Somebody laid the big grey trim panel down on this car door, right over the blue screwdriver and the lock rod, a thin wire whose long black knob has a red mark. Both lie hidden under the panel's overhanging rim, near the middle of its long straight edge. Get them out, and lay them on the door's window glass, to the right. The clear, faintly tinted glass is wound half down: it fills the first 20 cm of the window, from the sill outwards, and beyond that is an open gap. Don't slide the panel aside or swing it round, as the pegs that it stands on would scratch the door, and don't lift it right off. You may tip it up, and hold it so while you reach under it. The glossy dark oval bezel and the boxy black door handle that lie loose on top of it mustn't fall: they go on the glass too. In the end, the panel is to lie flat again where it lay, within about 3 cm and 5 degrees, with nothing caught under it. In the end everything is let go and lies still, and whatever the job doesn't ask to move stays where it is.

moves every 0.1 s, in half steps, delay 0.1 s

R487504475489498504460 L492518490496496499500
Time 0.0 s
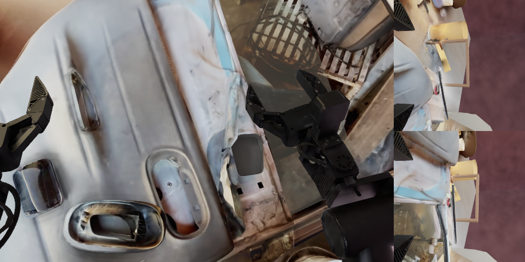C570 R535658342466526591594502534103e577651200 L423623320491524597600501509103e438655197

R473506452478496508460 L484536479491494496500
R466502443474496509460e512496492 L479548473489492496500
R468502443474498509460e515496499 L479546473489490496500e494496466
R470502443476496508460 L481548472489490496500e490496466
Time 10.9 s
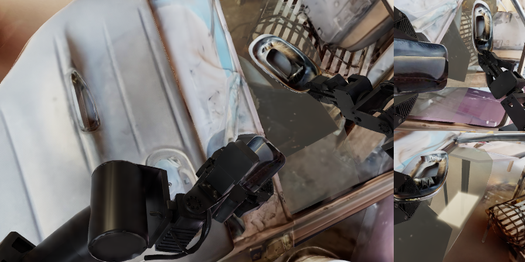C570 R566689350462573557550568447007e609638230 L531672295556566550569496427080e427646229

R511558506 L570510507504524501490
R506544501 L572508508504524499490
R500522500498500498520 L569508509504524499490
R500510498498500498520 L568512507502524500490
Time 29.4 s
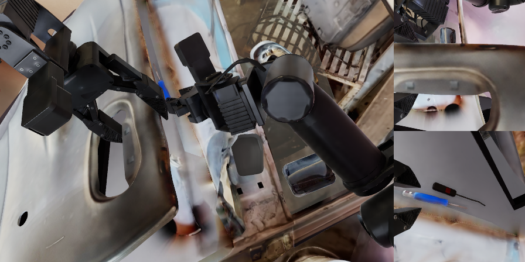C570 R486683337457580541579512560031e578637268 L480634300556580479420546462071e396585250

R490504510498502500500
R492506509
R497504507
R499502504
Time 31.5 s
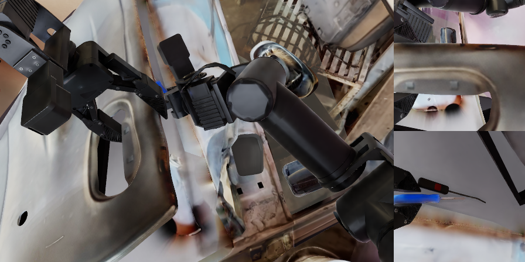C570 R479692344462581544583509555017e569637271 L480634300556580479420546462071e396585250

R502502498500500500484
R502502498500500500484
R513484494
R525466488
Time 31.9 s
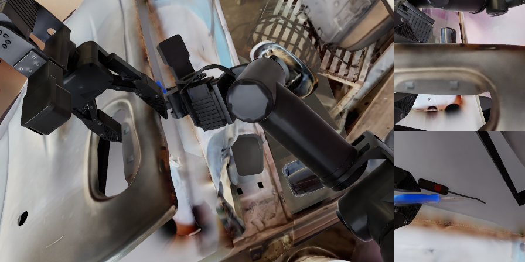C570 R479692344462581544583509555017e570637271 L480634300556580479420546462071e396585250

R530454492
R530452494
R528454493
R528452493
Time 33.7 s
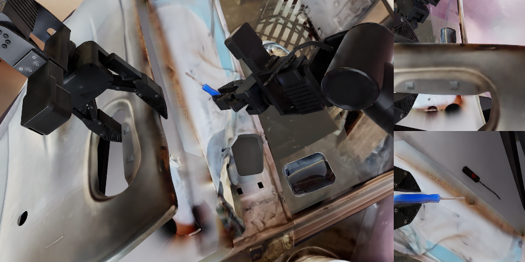C570 R514678337452583529560506580017e605618270 L480634300556580479420546462071e396585250

R574502494501476494490
R572502496501476494490
R572502496503476496490
R573504494501478496490
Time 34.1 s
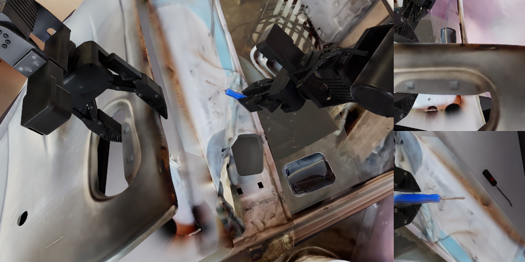C570 R529679336449583521544504590017e616608265 L480634300556580479420546462071e396585250

R575506492501478496490
R574506496501476496490
R578508497501478496490
R574506498501478496490
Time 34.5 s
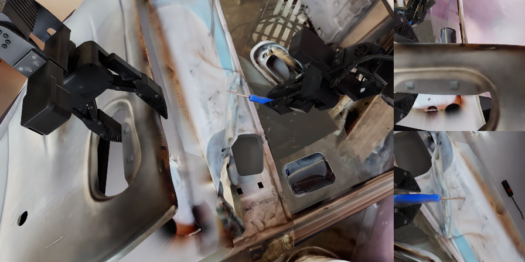C570 R543679334448584512526503596017e623601261 L480634300556580479420546462071e396585250

R576508496501478496490
R574510496499478496490
R576512496499478496490
R572518498501474496490
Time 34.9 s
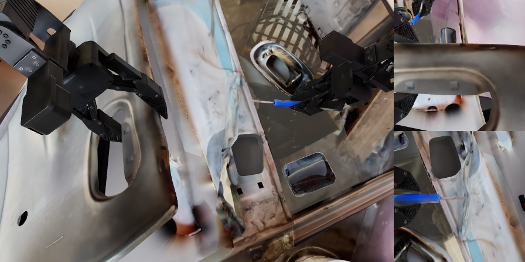C570 R557680333448586503508502600017e625598258 L480634300556580479420546462071e396585250

R572524496501470494490
R556544497498484498490
R537552499
R522540494
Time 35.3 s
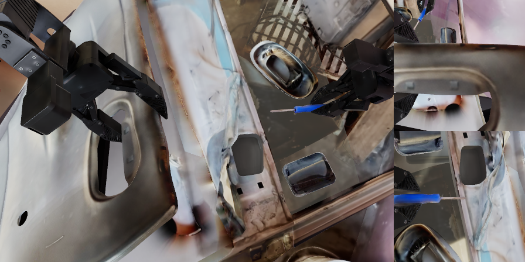C570 R569687333450586496495501600017e625600258 L480634300556580479420546462071e396585250

R509534496
R502534500
R501536496
R500530498
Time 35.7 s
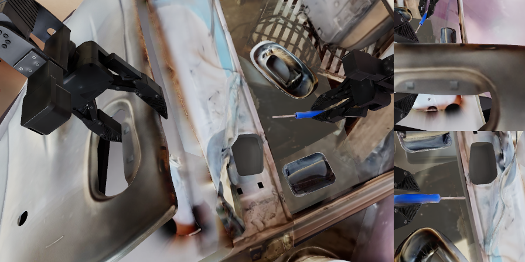C570 R570694333450586496496502600017e623603259 L480634300556580479420546462071e396585250

R500524498
R500518498
R500516498e495516495
R500516498e494518497
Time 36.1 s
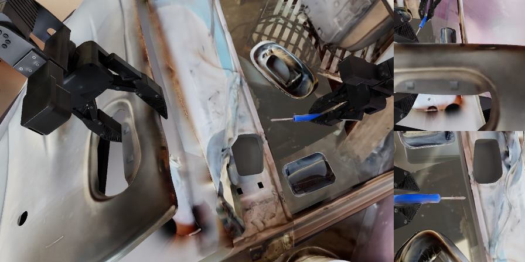C570 R570698332450587496495502600017e622606259 L480634300556580479420546462071e396585250

R498516498
R502514498
R500508500500500500514
R500502500500500500513
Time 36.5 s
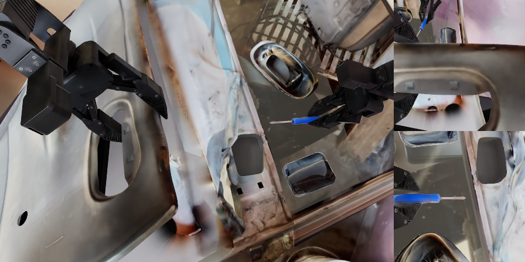C570 R570700332450587496496502600018e621608259 L480634300556580479420546462071e396585250

R500500500500500500511
R500500500500500500505
R500502500
R502502500
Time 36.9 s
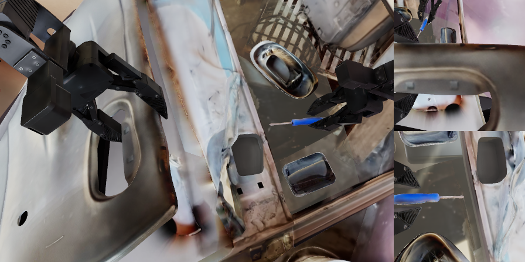C570 R570700332450587496495502600029e621608259 L480634300556580479420546462071e396585250

R502500500
hold
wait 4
R502472500
R504442501
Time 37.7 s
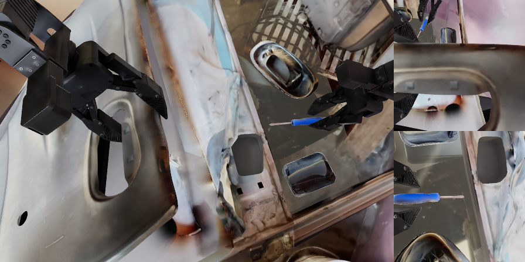C570 R570700332450587496495502600029e621607259 L480634300556580479420546462071e396585250

R498426508502508502500
R490426508501516504500
R481430504499518504500
R475432505499520504500
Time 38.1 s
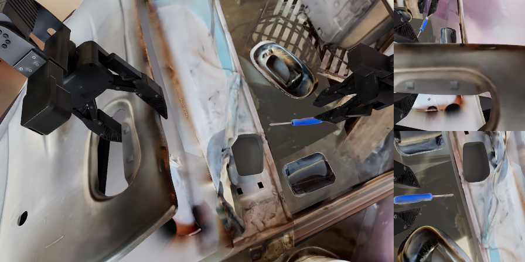C570 R569685332448585500505503600029e626600256 L480634300556580479420546462071e396585250

R456446506499522506500
R444460505499522506500
R433476501499520506500
R430486503499520506500
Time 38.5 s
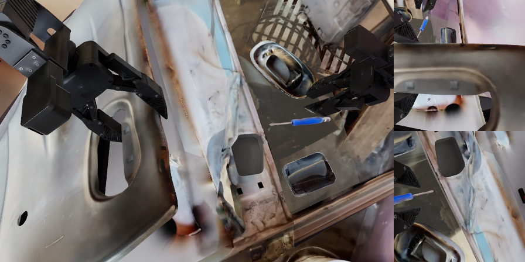C570 R558677334445583509523505597029e627597255 L480634300556580479420546462071e396585250

R426494502499520506500
R424496502499518506500
R425496500499516506500
R424496502499518506500
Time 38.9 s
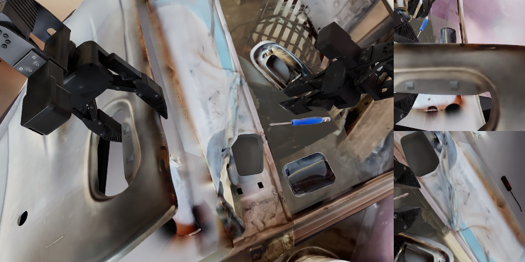C570 R544677335444581516537507593029e625601258 L480634300556580479420546462071e396585250

R426498502498518508500e475546515
R427498500498518508500e471552515
R425502496497518507500
R425500498497516506500
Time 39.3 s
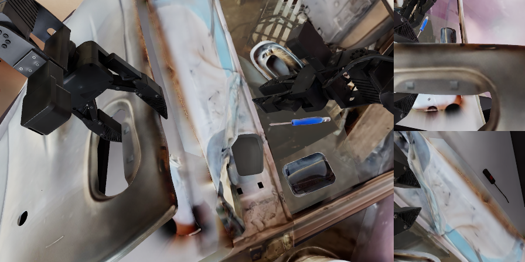C570 R529677336443579524550510586029e619609261 L480634300556580479420546462071e396585250

R424500502497518506500
R424500502498518508500
R426504502498518508500
R430508503497518506500
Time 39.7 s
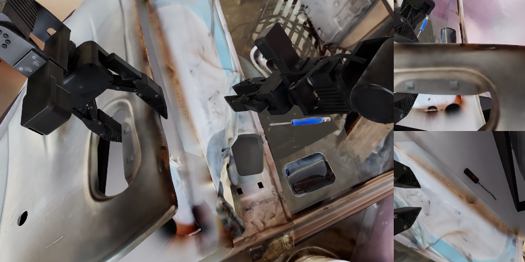C570 R515677337444577532561512578029e610619264 L480634300556580479420546462071e396585250

R428508504497514506500
R427508506497512504500
R429512507498510502500e431546511
R427508508500508502500e429540511
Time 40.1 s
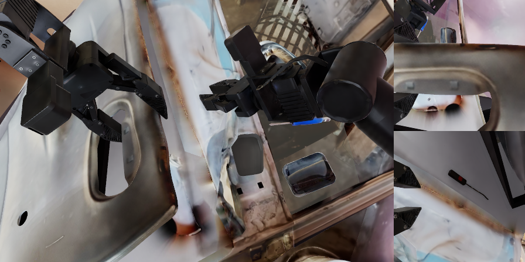C570 R502679338446576536568514572029e599627267 L480634300556580479420546462071e396585250

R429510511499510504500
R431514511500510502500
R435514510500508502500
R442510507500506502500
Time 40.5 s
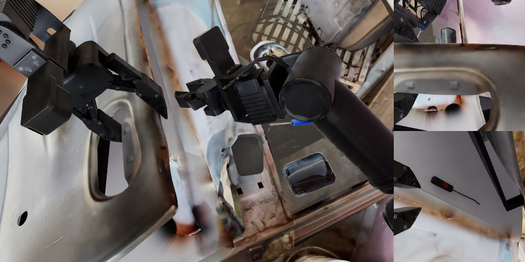C570 R487682341448575540573516566029e585634269 L480634300556580479420546462071e396585250

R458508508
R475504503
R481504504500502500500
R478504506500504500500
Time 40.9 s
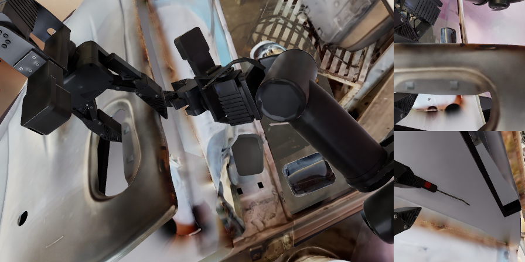C570 R481683343449575541575516564029e578636270 L480634300556580479420546462071e396585250

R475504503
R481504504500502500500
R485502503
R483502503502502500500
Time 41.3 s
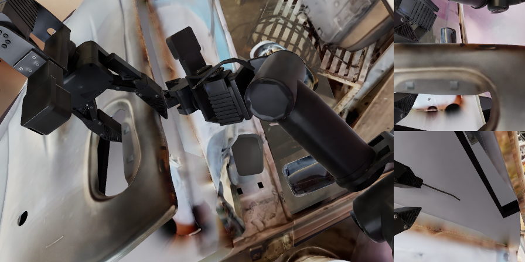C570 R477684343449575542576516563029e574636270 L480634300556580479420546462071e396585250

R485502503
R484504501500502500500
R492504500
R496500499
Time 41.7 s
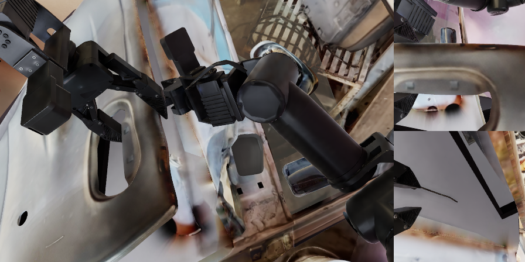C570 R474684344450575543577516562029e573637270 L480634300556580479420546462071e396585250

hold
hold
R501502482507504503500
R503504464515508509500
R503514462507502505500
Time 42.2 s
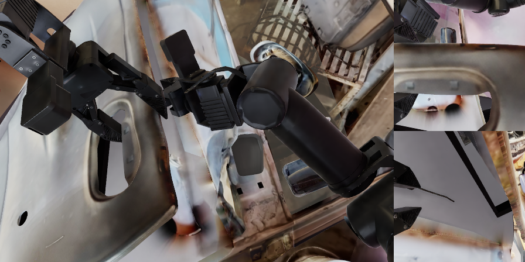C570 R475683342449570550579515560029e574639266 L480634300556580479420546462071e396585250

R503516462506502503500
R499504471511506506500
R497512461507504505500
R499512473
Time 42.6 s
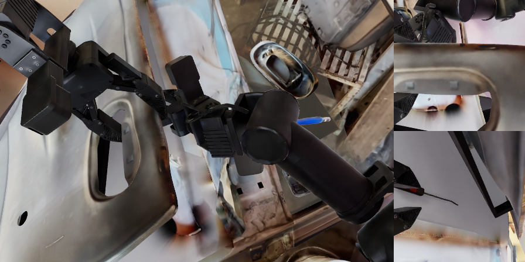C570 R475685336448565555580514558029e579644259 L480634300556580479420546462071e396585250

R498506481504502503500
R495502485506504503500
R494508478504502501500
R494504480504502503500
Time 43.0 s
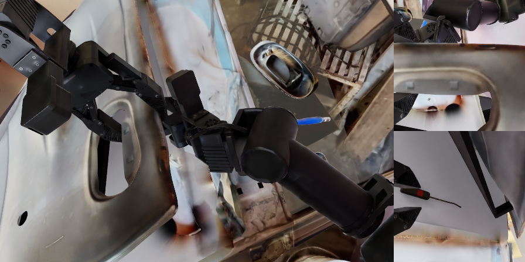C570 R475686333449563559581513557029e580646254 L480634300556580479420546462071e396585250

R491502482504502503500
R494506480504500503500
R495504485
R498504491
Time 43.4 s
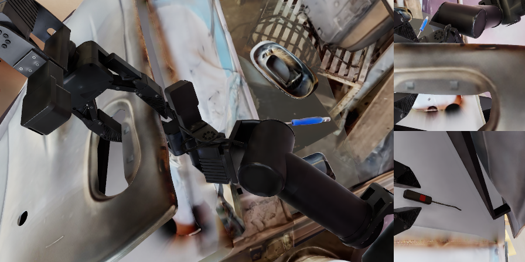C570 R473686330448560561581513557029e580647252 L480634300556580479420546462071e396585250

hold
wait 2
R490510508
R482520517
R480524521
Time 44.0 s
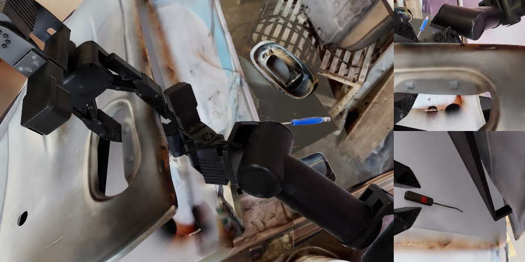C570 R472688332448560560581513557029e579647252 L480634300556580479420546462071e396585250

R481522523
R487516516
R492508511
R495504505500500500471
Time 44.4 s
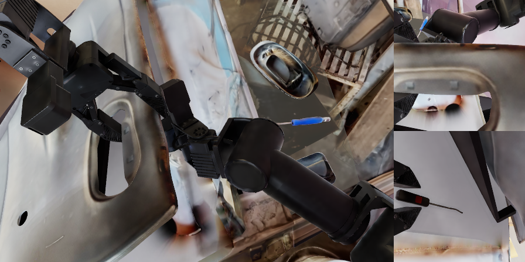C570 R469691335448560560581513557029e576647254 L480634300556580479420546462071e396585250

R498502502500502500471
R498502500500500500481
R498500498500500500485
R500502500500500500485
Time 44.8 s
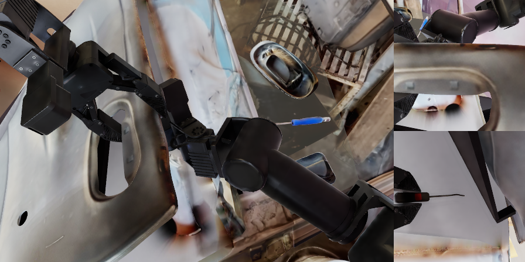C570 R468691335448560561581513557017e575647254 L480634300556580479420546462071e396585250

R502502500500500500485
R513484494
R525468488
R538460491
R548462495
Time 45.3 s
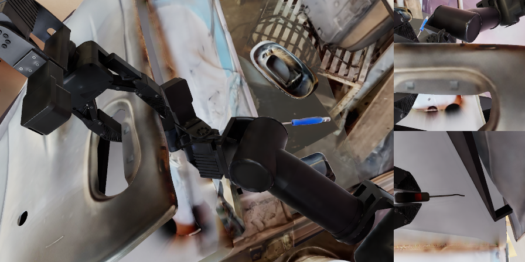C570 R471687334448560561581513557017e578647253 L480634300556580479420546462071e396585250

R553466498
R553466498
R533480498
R512494500
